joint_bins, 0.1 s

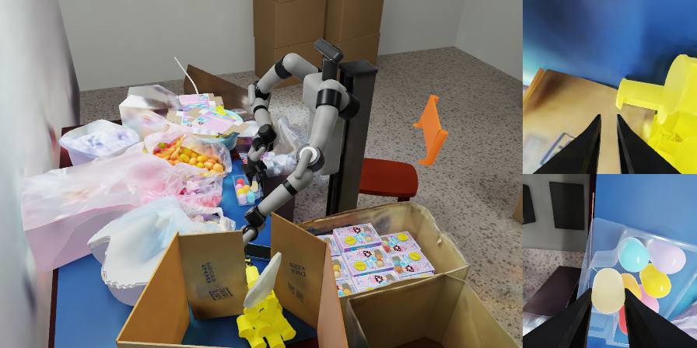R joints -34 40 -80 -126 -31 75 -60, 285 -59 79, -1 0 -100, 100 5 -1, 31. L joints -40 32 -51 -44 -58 20 -40, 555 478 70, 36 59 -72, -93 24 -27, 16. Camera 856 1552 1296, -29 -77 -56, -94 35 0

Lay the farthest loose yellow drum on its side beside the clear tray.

128 128 128 128 128 128 128 72 128 128 128 128 128 128 128 45
